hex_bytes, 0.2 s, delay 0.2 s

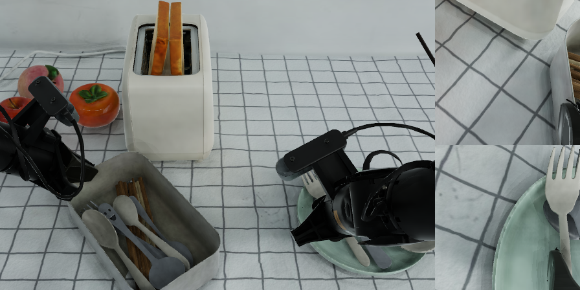R 169 480 387, 8 80 60, 88 -34 34, 17. L -173 464 438, 53 74 41, 62 -1 -78, 2. Camera 520, 2 68 73, 100 -2 0

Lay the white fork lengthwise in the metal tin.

7FB7F881B800800800D51800800800800800800FFF
